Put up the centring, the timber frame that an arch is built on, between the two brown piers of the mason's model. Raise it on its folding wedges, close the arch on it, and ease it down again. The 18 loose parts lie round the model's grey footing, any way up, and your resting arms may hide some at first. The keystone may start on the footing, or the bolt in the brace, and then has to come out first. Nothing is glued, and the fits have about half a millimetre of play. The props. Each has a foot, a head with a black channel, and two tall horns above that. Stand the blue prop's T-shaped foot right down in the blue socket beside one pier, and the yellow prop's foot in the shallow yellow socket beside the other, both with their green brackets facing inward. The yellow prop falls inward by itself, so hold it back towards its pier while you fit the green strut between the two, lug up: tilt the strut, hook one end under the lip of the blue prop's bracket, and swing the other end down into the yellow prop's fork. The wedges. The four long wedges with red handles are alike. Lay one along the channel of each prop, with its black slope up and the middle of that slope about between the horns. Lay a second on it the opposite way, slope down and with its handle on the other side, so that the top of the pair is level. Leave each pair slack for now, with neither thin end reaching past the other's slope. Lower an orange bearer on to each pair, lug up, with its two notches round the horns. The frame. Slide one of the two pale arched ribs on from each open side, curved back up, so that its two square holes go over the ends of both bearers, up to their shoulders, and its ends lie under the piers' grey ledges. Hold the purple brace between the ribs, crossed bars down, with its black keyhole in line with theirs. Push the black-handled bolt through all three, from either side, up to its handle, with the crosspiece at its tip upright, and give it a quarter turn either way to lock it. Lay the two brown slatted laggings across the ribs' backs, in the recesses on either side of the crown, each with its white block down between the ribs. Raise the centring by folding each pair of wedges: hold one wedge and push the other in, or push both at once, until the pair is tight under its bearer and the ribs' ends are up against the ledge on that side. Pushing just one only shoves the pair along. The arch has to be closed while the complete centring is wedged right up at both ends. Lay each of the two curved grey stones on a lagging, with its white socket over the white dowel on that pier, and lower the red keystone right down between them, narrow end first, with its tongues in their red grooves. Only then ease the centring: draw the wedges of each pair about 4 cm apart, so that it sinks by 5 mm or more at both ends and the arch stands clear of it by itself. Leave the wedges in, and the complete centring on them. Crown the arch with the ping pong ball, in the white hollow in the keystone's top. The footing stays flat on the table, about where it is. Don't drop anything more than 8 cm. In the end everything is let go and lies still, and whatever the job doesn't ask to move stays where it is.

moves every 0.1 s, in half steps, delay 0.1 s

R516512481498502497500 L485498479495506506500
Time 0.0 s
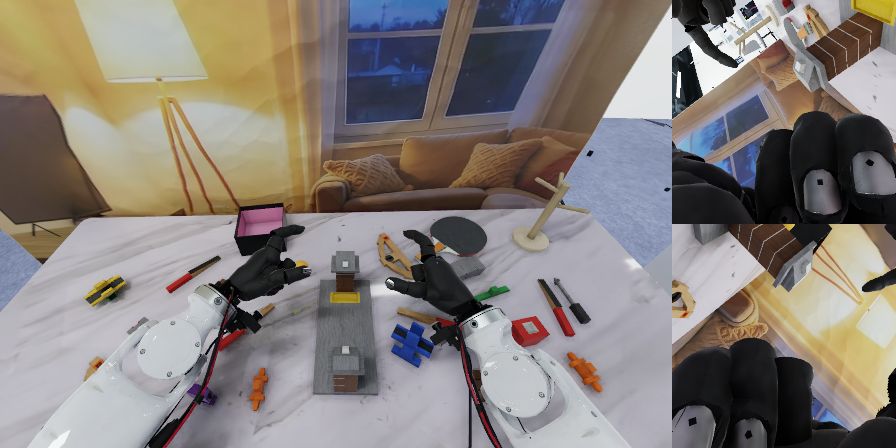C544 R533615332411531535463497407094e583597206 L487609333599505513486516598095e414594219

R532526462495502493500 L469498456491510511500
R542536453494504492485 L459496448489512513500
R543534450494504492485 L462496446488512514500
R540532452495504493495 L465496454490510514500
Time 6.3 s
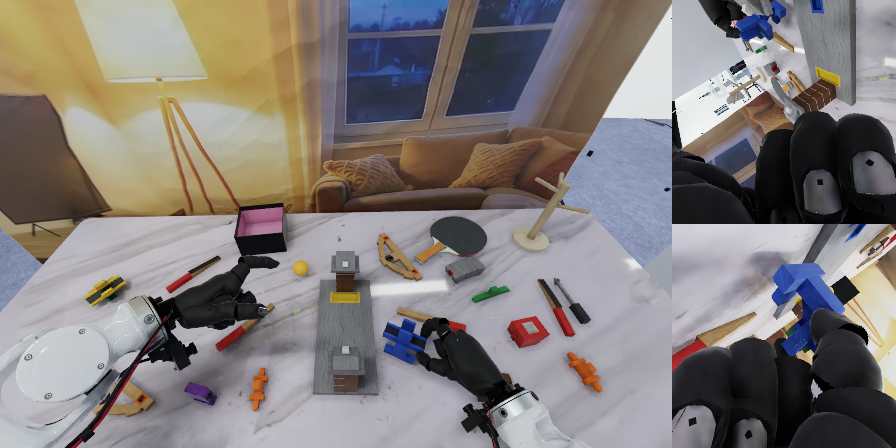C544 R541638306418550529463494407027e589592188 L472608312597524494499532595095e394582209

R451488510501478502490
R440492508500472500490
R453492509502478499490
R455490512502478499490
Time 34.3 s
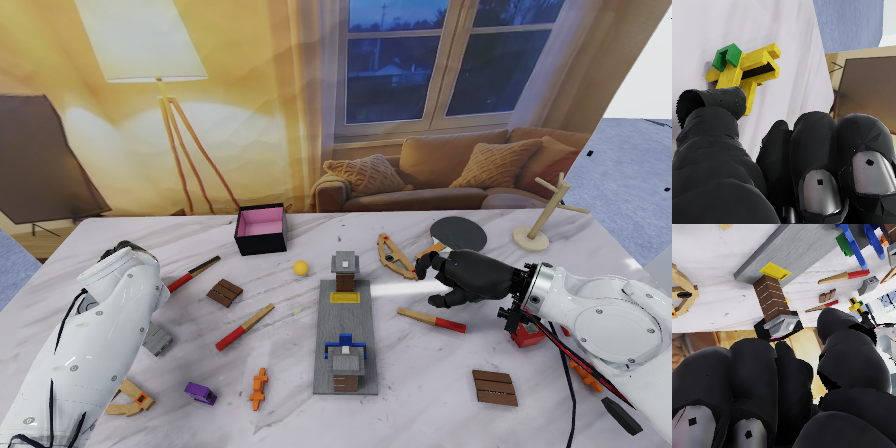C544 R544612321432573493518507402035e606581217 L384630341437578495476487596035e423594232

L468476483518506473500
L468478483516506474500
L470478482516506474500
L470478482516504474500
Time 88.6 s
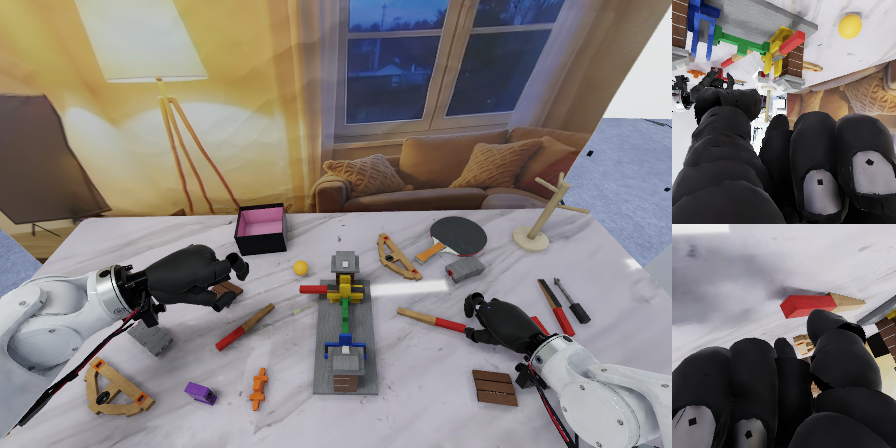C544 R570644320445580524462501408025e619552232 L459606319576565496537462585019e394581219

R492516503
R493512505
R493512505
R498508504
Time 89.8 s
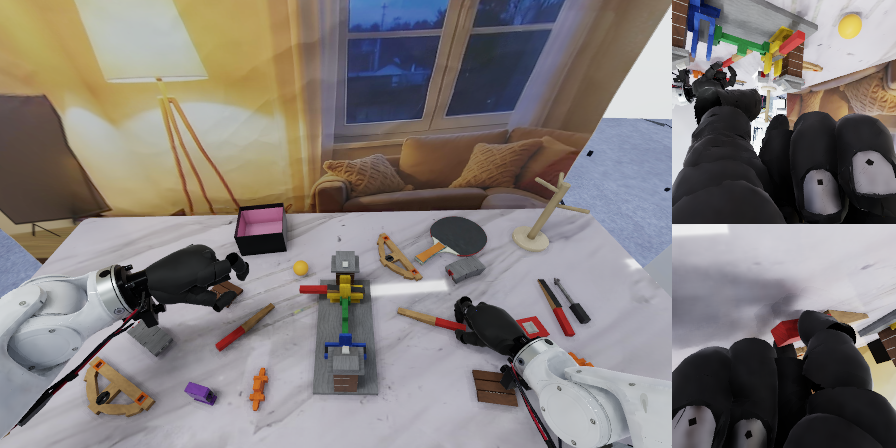C544 R567650321444580524461500408016e615556236 L459606319576565496537462585019e394581219

hold
R500500500500500500494
R500500500500500500494
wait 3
R500500500500500500493
R500500500500500500493
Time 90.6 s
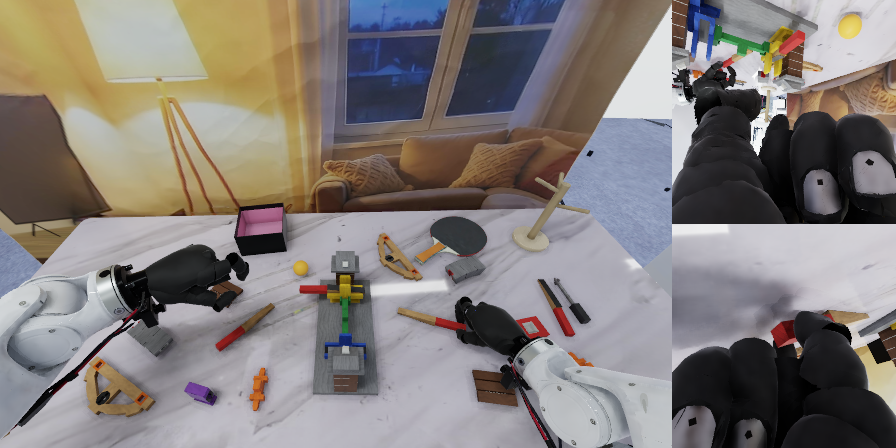C544 R567650322444580524461500408012e615556236 L459606319576565496537462585019e394581219

R500500500500500500493
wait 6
R497476502
R492450503498498501493
R470426516501492504493
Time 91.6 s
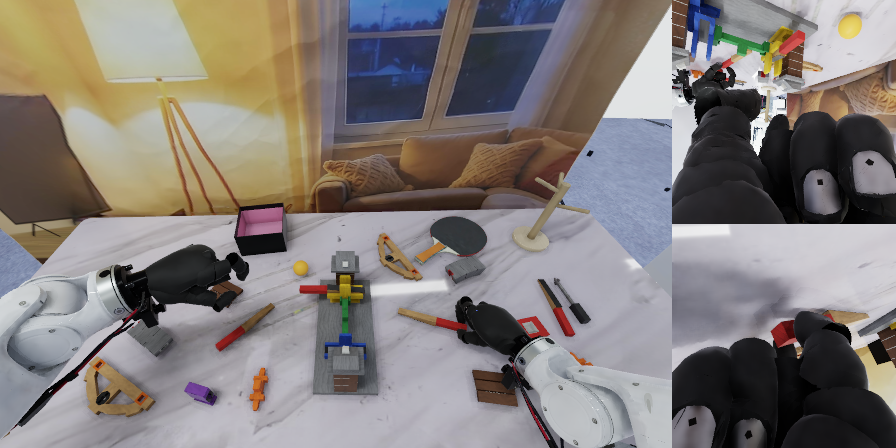C544 R567647321445580523461499408012e616555235 L459606319576565496537462585019e394581219

R449416529505486507493
R432416536506482508493
R426422538504480509493
R428438536504480509493
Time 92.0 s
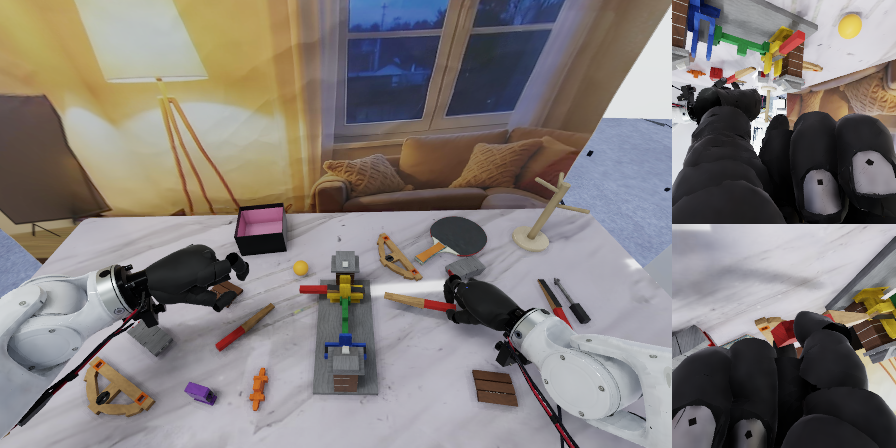C544 R555631327439577516472499404012e618550236 L459606319576565496537462585019e394581219

R433452533503482508493
R443464531502484506493
R442470532503484508493e481514526
R443476531503486505493e477518526
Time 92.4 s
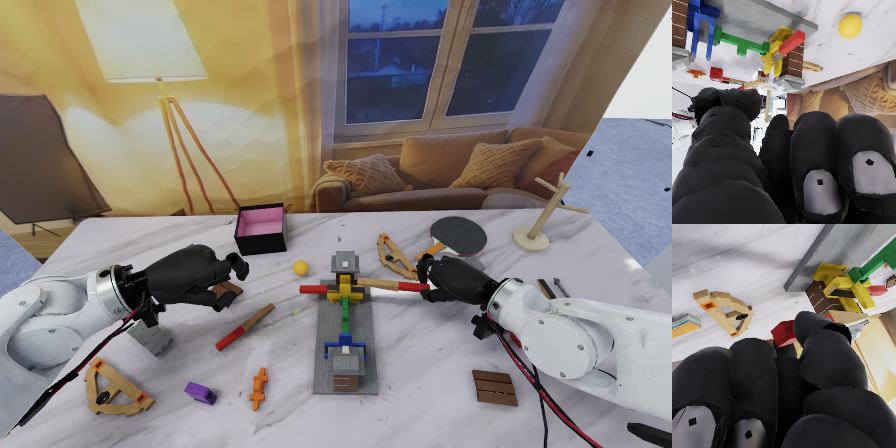C544 R543625332434574510484499401012e615550241 L459606319576565496537462585019e394581219

R451484525502488506493
R473492514501492504493
R480500514501494502493
R476502515501494502493
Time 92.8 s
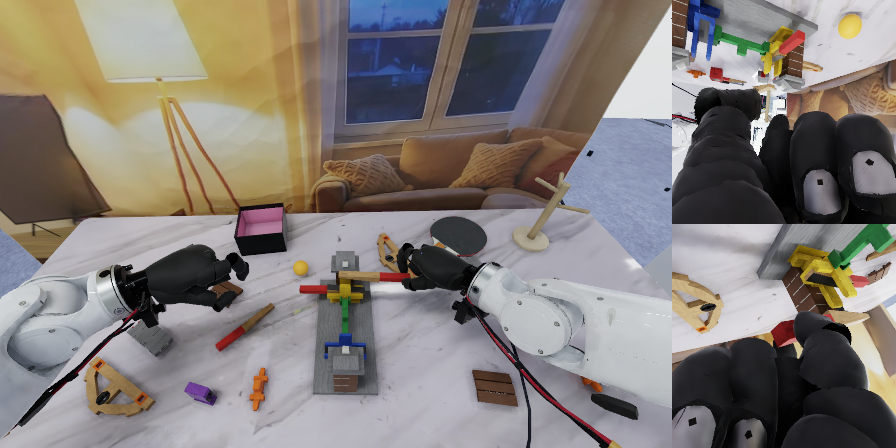C544 R535623335431572505491499400012e611552245 L459606319576565496537462585019e394581219

R473500514502492503493
R479500512502494503493
R487500509
R491506504
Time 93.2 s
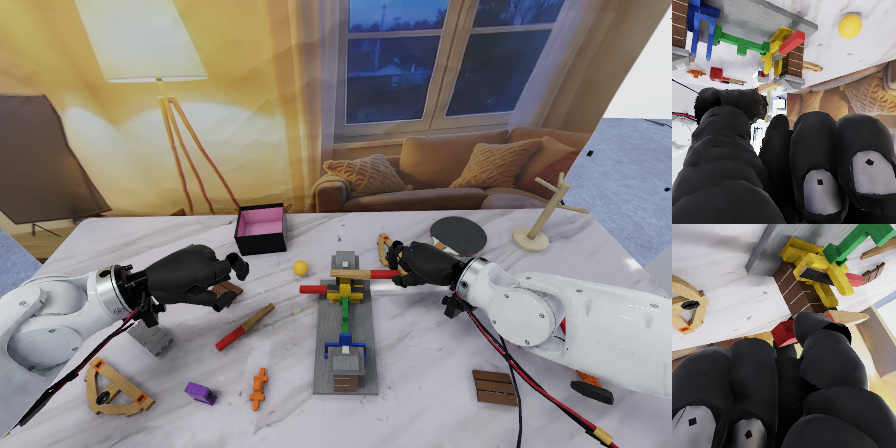C544 R531623338430571503496500400012e608554248 L459606319576565496537462585019e394581219

R495510503
R497514502500498500493
R496514501
R497512502
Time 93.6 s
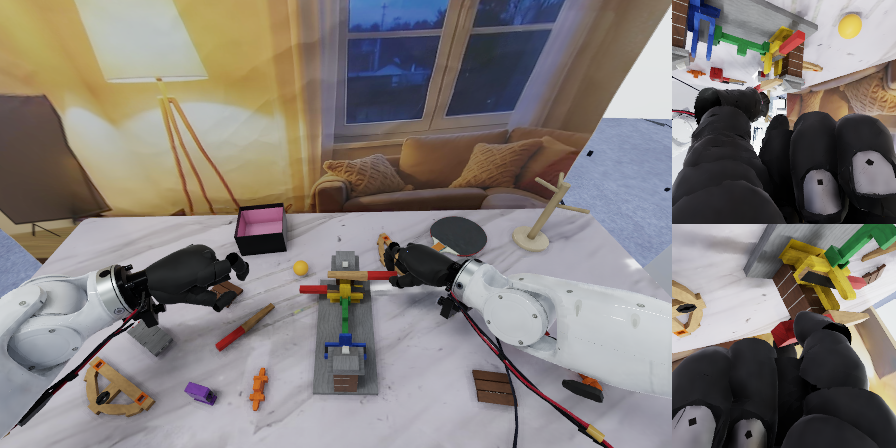C544 R530625338430571503496500400012e607555250 L459606319576565496537462585019e394581219

R497506500
hold
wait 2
R500500500498500501493
R502500499
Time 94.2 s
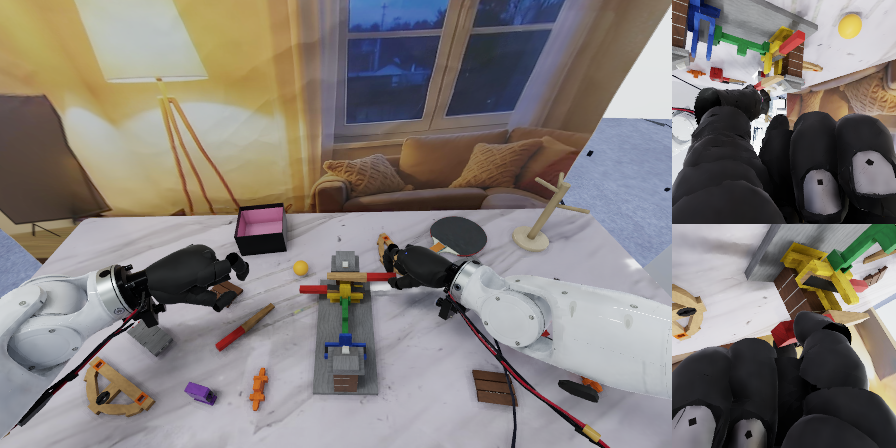C544 R529626339429571503497500400012e606556250 L459606319576565496537462585019e394581219

R502504499
R503508500
R501510502
R500510500
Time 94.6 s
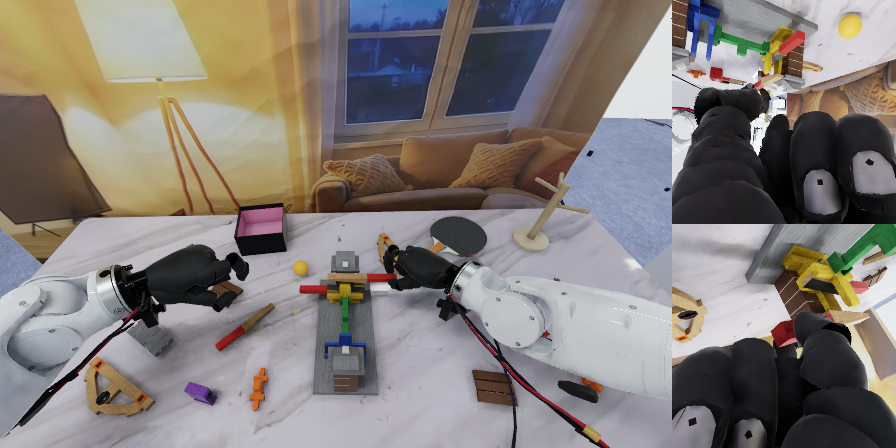C544 R530627338429571502496500400012e606556250 L459606319576565496537462585019e394581219

R499512498
R500514500
R500514500
R500514500
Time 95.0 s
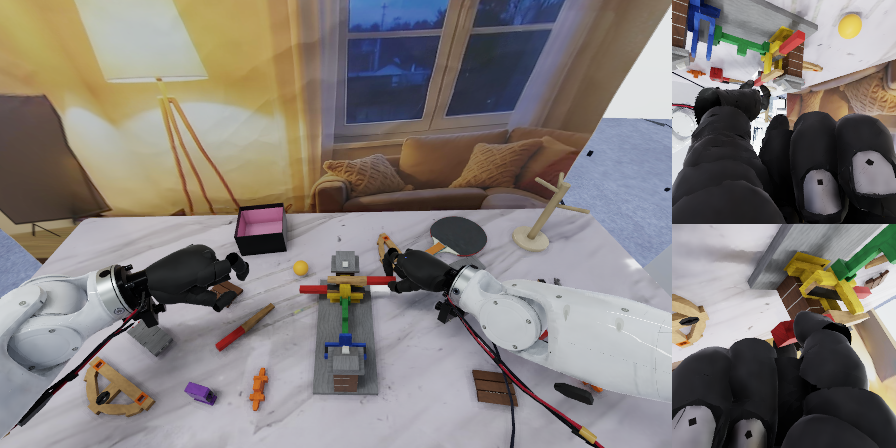C544 R529630338429571502497500400012e605557251 L459606319576565496537462585019e394581219

R500514500
R500514500
R500514500
R500514500
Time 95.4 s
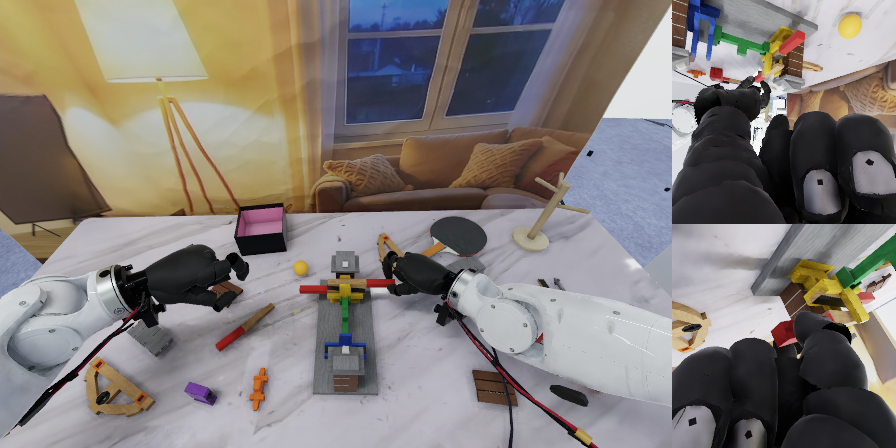C544 R529632338429571502497500400012e604559251 L459606319576565496537462585019e394581219

R500512500
R500514500
R500514500
R500514500
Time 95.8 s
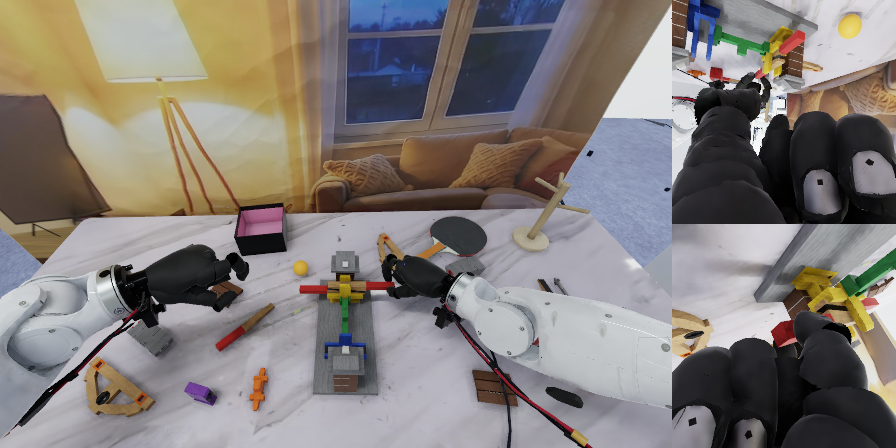C544 R529635338429571502497500400012e603560251 L459606319576565496537462585019e394581219

R500508500
hold
hold
hold
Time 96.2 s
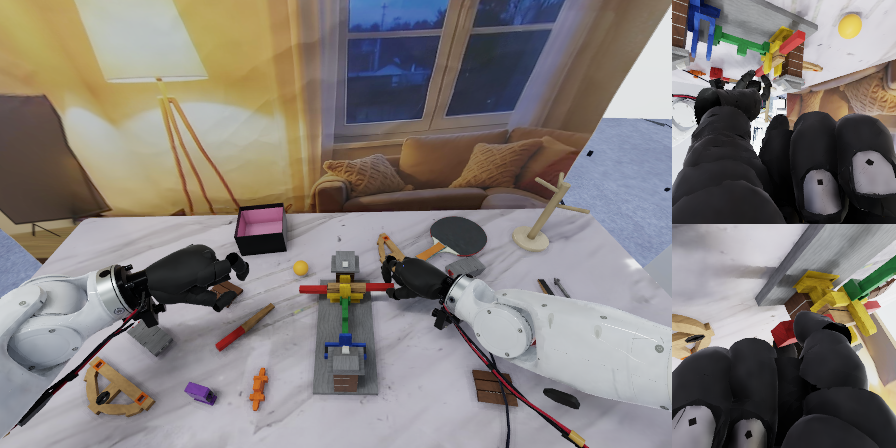C544 R529636339429570502497500400012e602561252 L459606319576565496537462585019e394581219

R502502499498500501514
R502502499498500501505
hold
hold
hold
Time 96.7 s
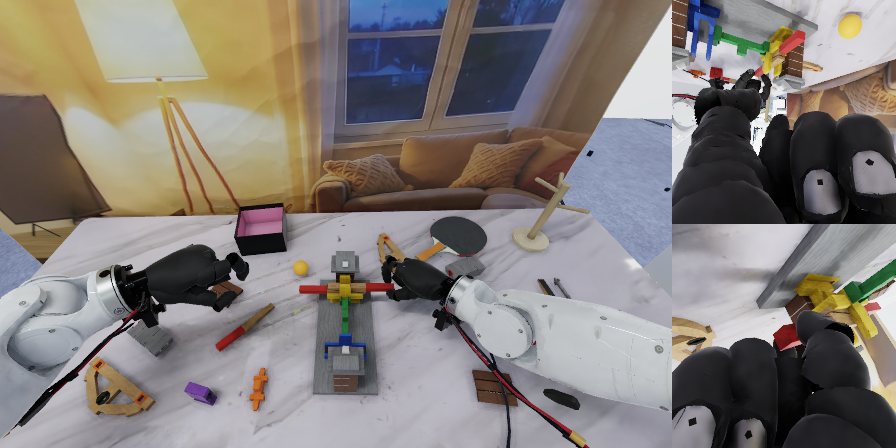C544 R530636338429570502497499400014e602561252 L459606319576565496537462585019e394581219

hold
hold
R498498501500500500510
R498498501500500500510
R498498501502500499505
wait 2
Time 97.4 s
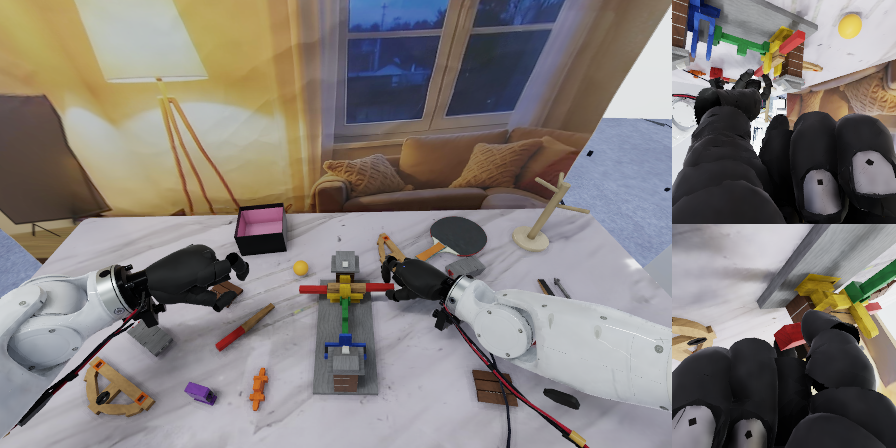C544 R530637338429571502496499400020e602561252 L459606319576565496537462585019e394581219

hold
R504492499
R512486499
R520482501
R522478499
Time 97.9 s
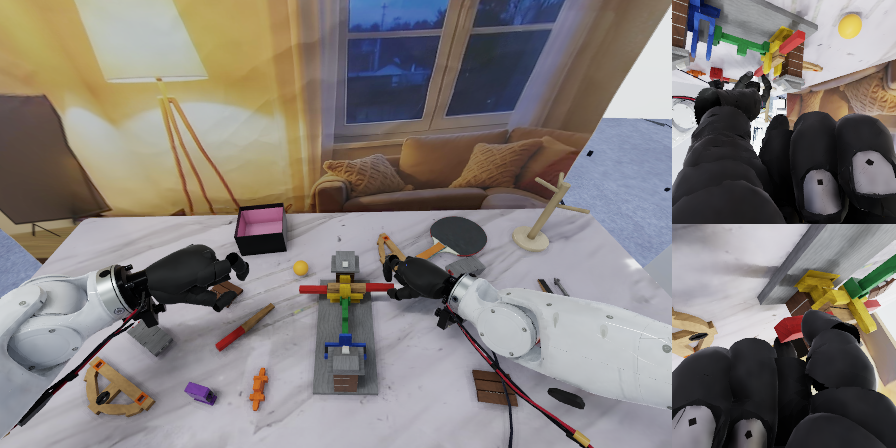C544 R531635338429571502497500400020e603560251 L459606319576565496537462585019e394581219

R527472500
R533466501
R521476502
R507490503
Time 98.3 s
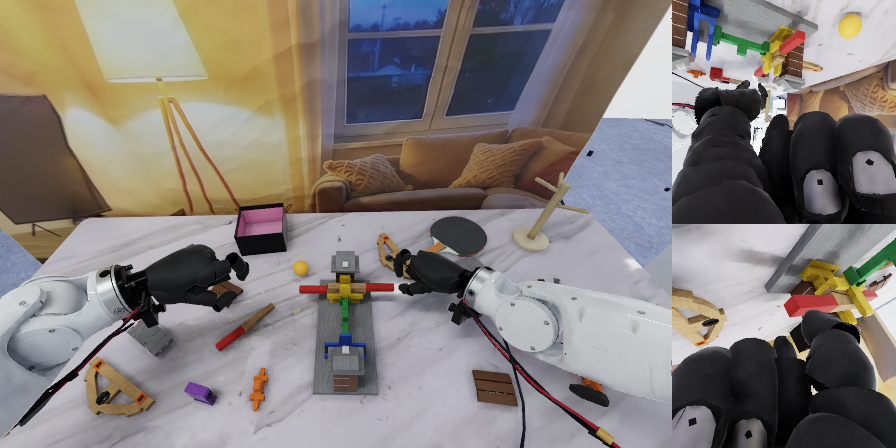C544 R536630338429571502497500400020e607556249 L459606319576565496537462585019e394581219

hold
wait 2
R524502493497512500500
R550506484496526498500
R567510477495534496500
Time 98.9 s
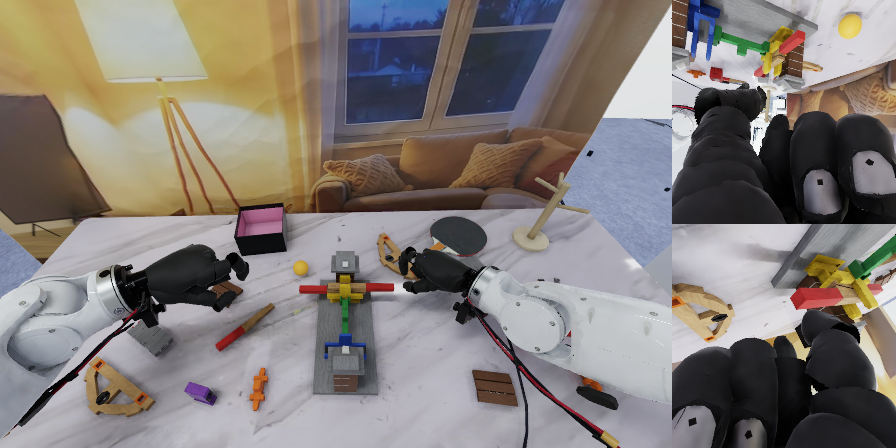C544 R542630338431571508487499401020e610555246 L459606319576565496537462585019e394581219

R565510474495534496500
R539504482496520498500
R539504482496520498500
R558506481496530498500
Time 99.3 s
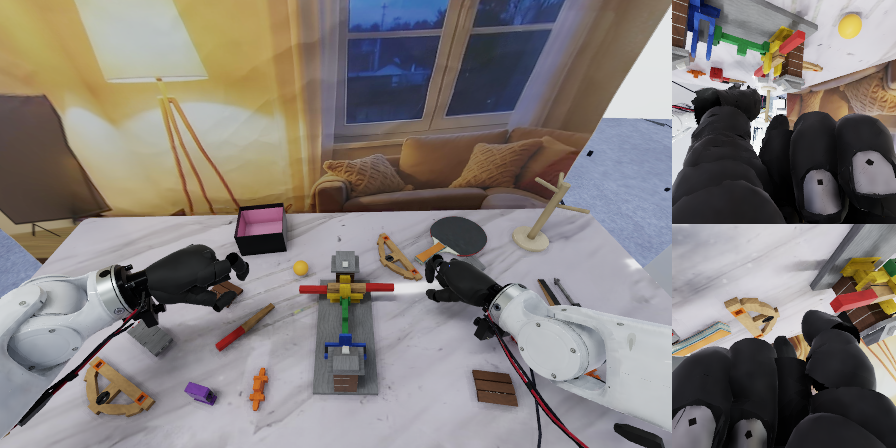C544 R552631334434573518470496405020e615553239 L459606319576565496537462585019e394581219

R544508483496520498500
R542508483496520498500
R556506482495530496500
R543506482498520497500
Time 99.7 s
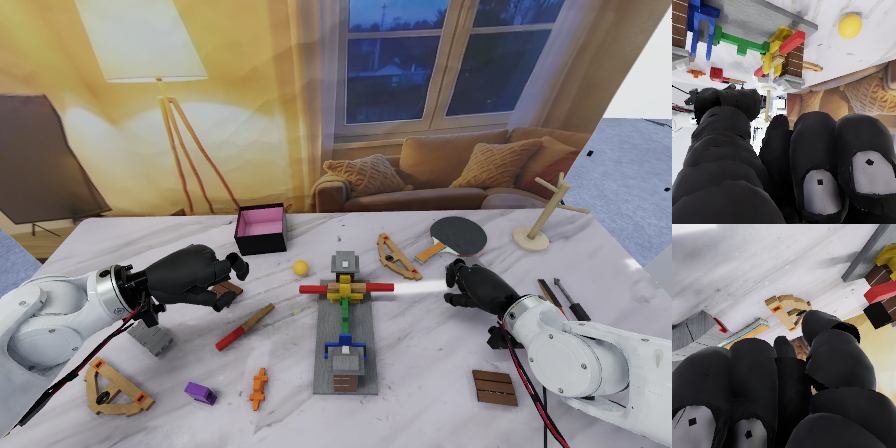C544 R564632331442576530449494414020e618552234 L459606319576565496537462585019e394581219

R540504484498520497500
R558508481495530496500
R543506484496520498500e508504477
R540506484498520497500e507506478
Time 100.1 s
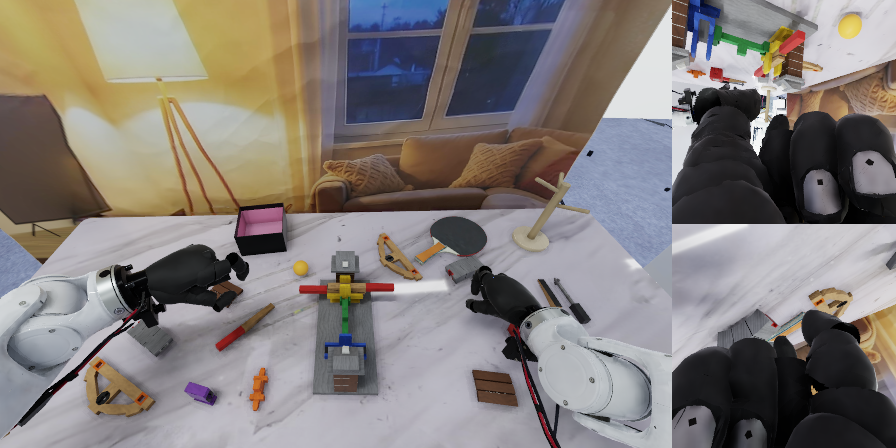C544 R573633329448577536437494422020e620551231 L459606319576565496537462585019e394581219

R558506481496532498500
R542508483496522498500
R541506485498520497500
R559506483497530495500
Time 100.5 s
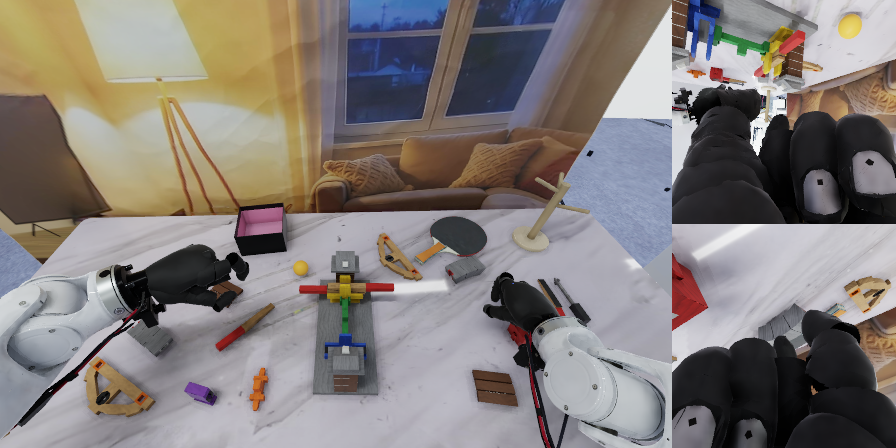C544 R582634326456579543425494435020e621552227 L459606319576565496537462585019e394581219

R543506484497520495500
R538504485496520498505
R559506483496530498505
R542504487498520497500
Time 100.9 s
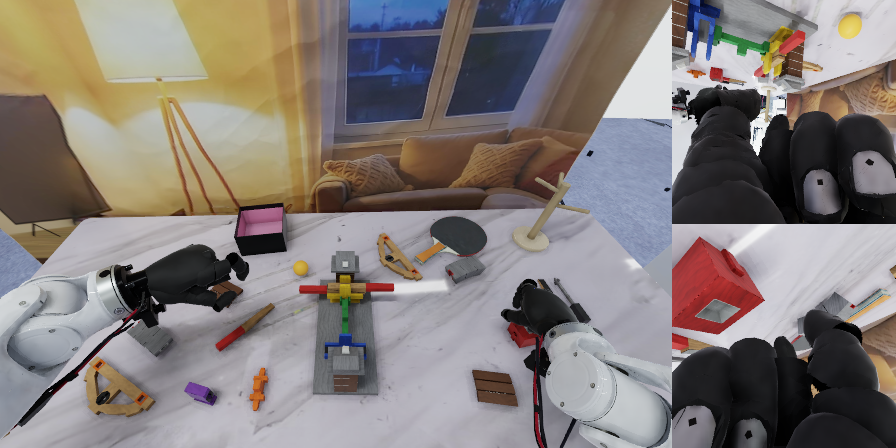C544 R592635323466581548414494450022e621552226 L459606319576565496537462585019e394581219

R542506487497520495500
R562506483497530495500
R544504489498522497500
R545506488498522497500
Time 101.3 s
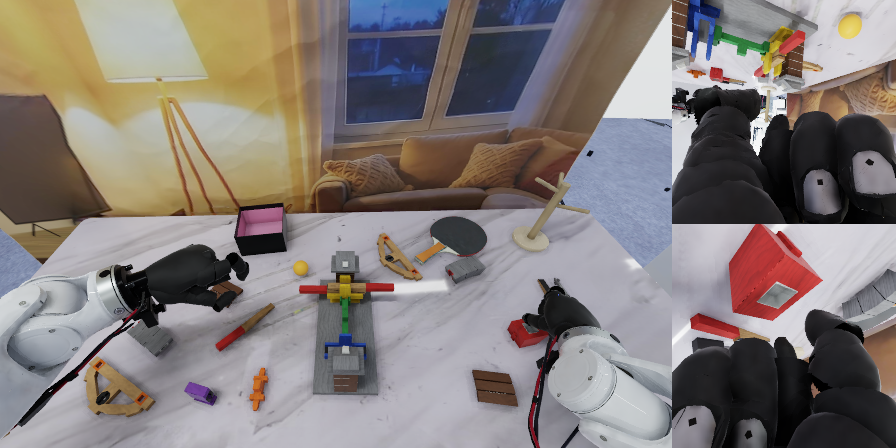C544 R602636320477583551406495466023e621552225 L459606319576565496537462585019e394581219

R559508483495530496500
R545506488497520495500
R542504490498520497500
R553506485496526498500
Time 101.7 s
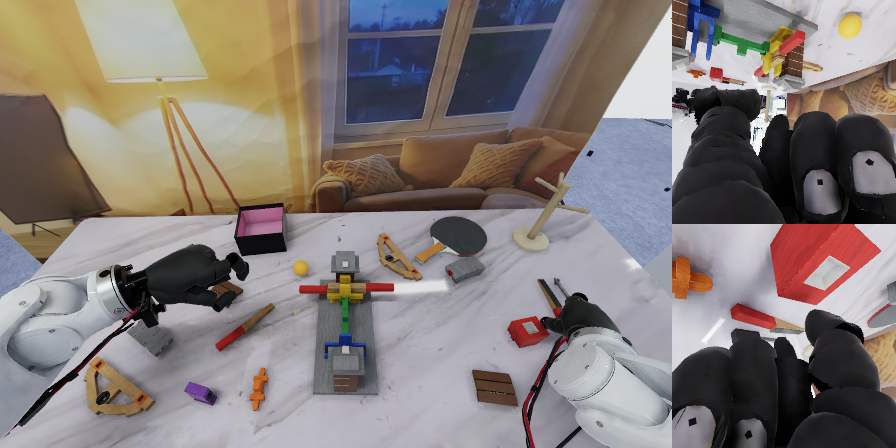C544 R612638317488585552402496483023e621553225 L459606319576565496537462585019e394581219

R546504489497522495500
R539504492499518496500e495516496
R531504492498516497500e497514495
R532506490496514498500
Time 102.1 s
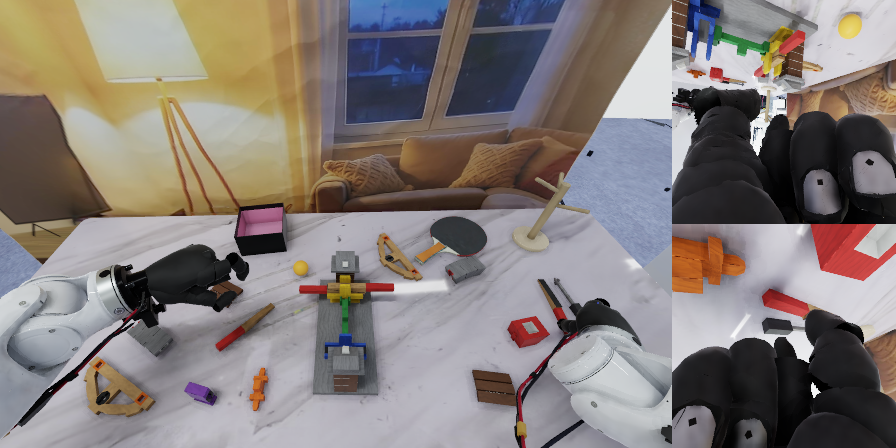C544 R620638315497586551400498498023e620555225 L459606319576565496537462585019e394581219

R525504494499510498500
R521504495499510498500
R513506498499508498500
R511510502
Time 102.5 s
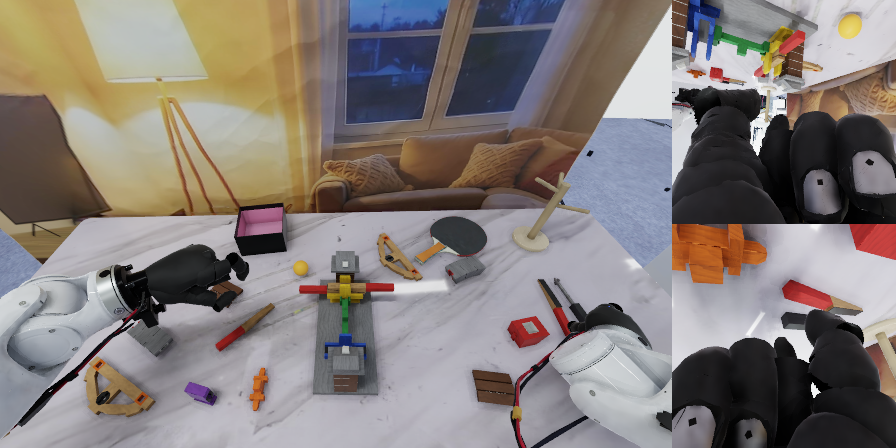C544 R625639314502586550400499506023e620556226 L459606319576565496537462585019e394581219

R511512502499504498500
R511512502
R508510501
R507506500
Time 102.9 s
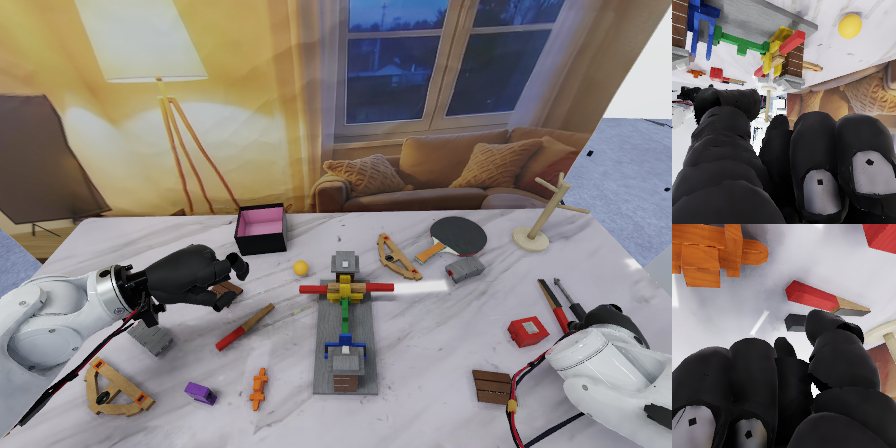C544 R626641314503587550400499508023e619558227 L459606319576565496537462585019e394581219

R504504499
hold
hold
hold
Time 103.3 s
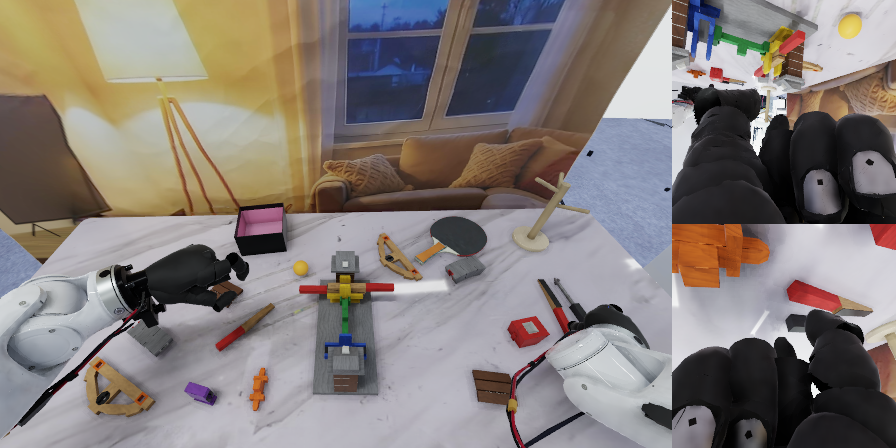C544 R627642314503587550400499508023e618558227 L459606319576565496537462585019e394581219

R503518508
R503532518
R502524513
R504518512
R505520514
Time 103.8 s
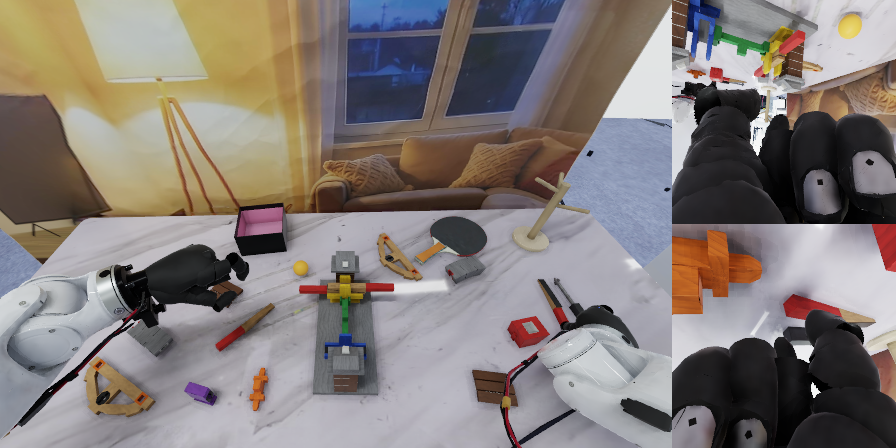C544 R627647317503587550400499508023e616561229 L459606319576565496537462585019e394581219

R503518510
R501514509
R501512509
R501512509
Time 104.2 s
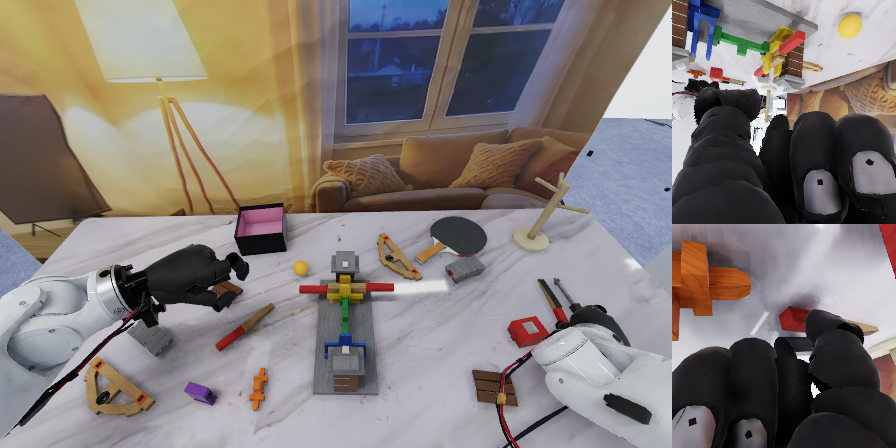C544 R627650319503587550400499508023e614564232 L459606319576565496537462585019e394581219

R503512508
R503512508
R502508503
R501500502500502497490
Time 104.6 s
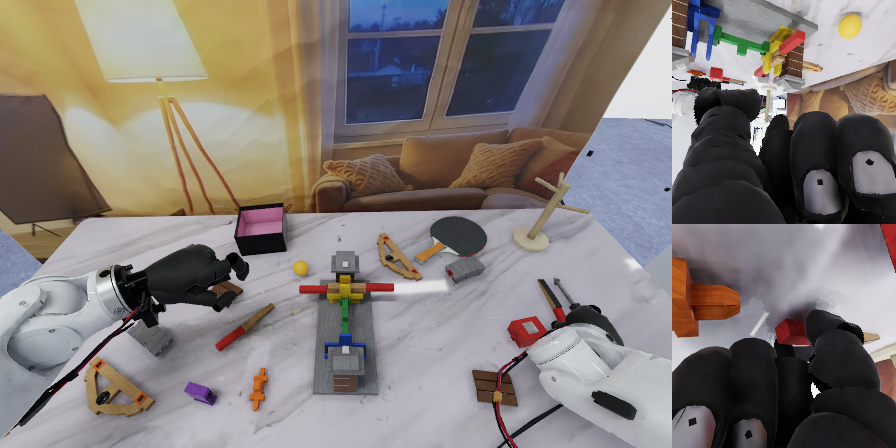C544 R627653320503587550400499508023e612565233 L459606319576565496537462585019e394581219

R501496502502502499490
R500496500500500500490
R502496499500500500494
R500498500500500500492
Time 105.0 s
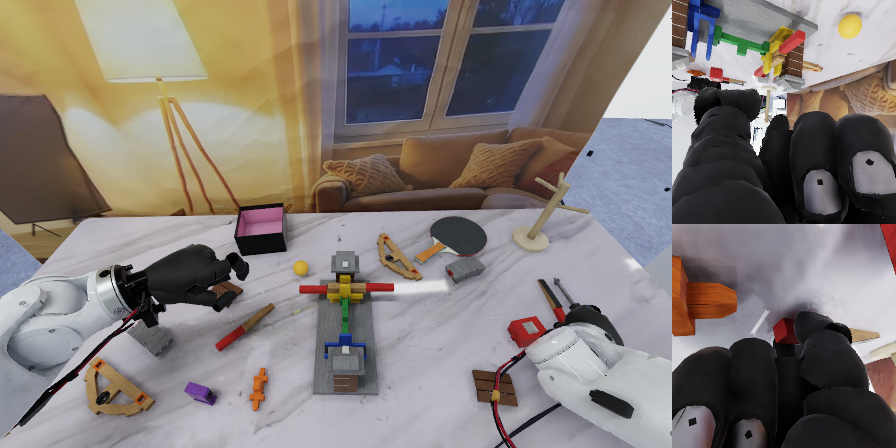C544 R627652321504586550400500508012e612566233 L459606319576565496537462585019e394581219

R500498500500500500493
R500498500500500500493
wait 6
R494474499500498500493
R487450499500494500493
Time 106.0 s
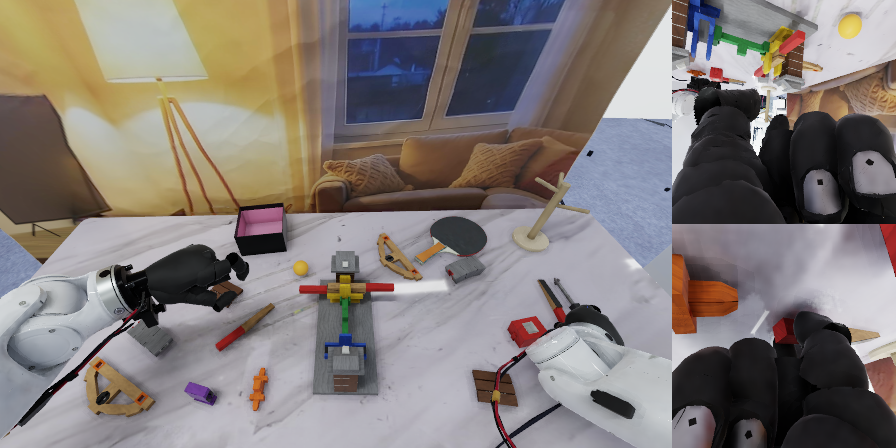C544 R627651320504587550400500508012e613565233 L459606319576565496537462585019e394581219

R460436499501482502493
R434436493501470502493
R418444487498464501493
R415450484498462501493
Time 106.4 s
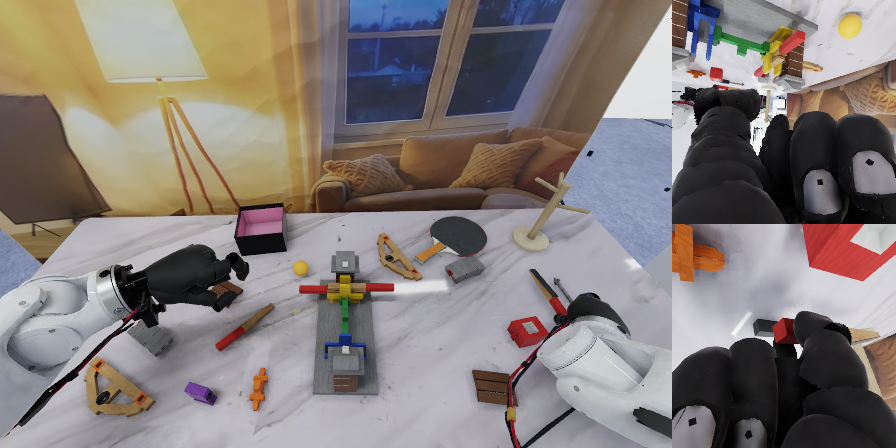C544 R618639319497586550400500493012e618557228 L459606319576565496537462585019e394581219

R424458486500466503493
R434466486498470501493
R447476488500478500493
R446478489500476503493
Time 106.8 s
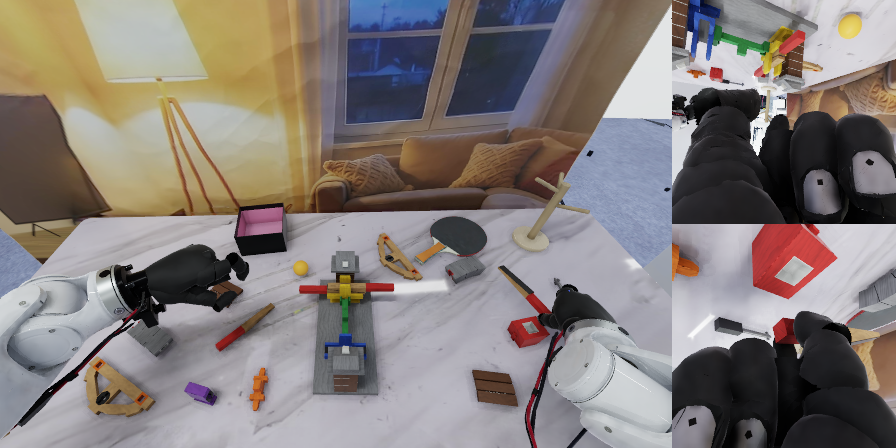C544 R603631317485587548405500470012e622550223 L459606319576565496537462585019e394581219

R437478488498472501493
R450480491500478500493
R447484491498476501493
R440484488498472501493
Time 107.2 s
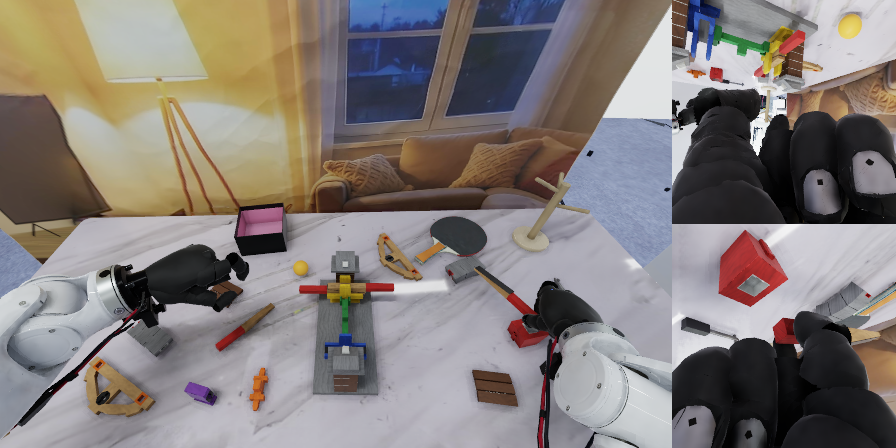C544 R592626315476587544412499453012e624547221 L459606319576565496537462585019e394581219

R449486490501478502493
R449488490501478502493
R437486488498472501493
R449488490498478501493
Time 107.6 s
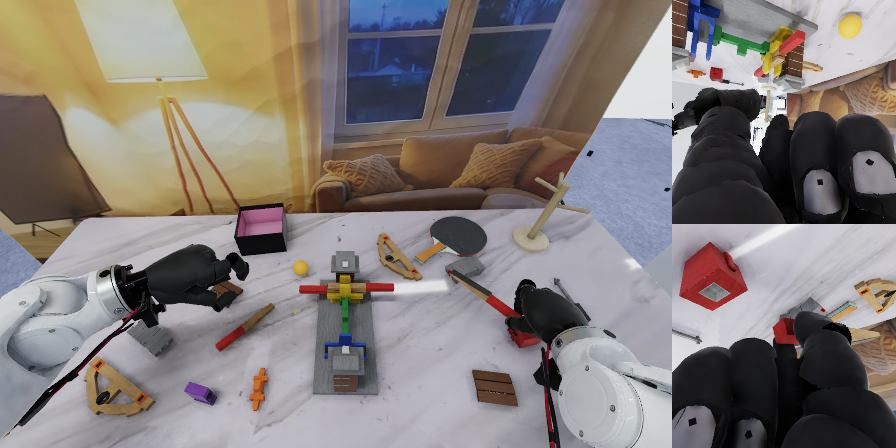C544 R579623313467587538424499435012e624545220 L459606319576565496537462585019e394581219

R450488491498478501493
R439488490498472501493
R450490491501478502493
R450492491500478500493
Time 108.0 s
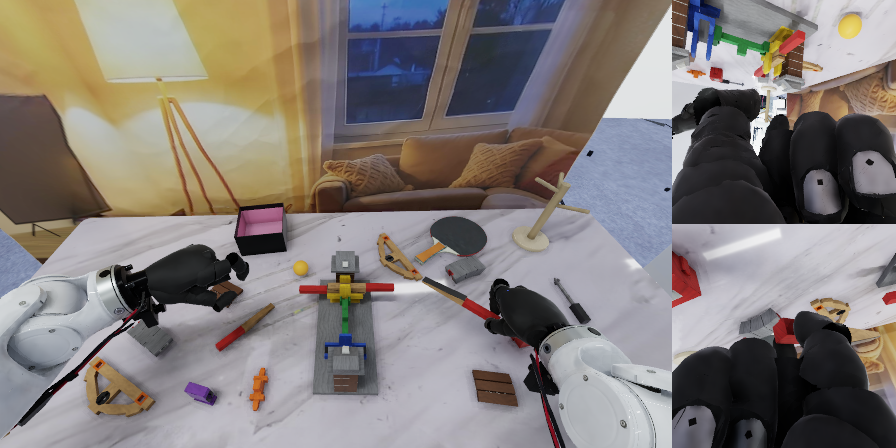C544 R569620312462587532434499425012e625544220 L459606319576565496537462585019e394581219

R437494488498470501493
R448494493500478503493
R450498491500478500493
R436498489500470500493
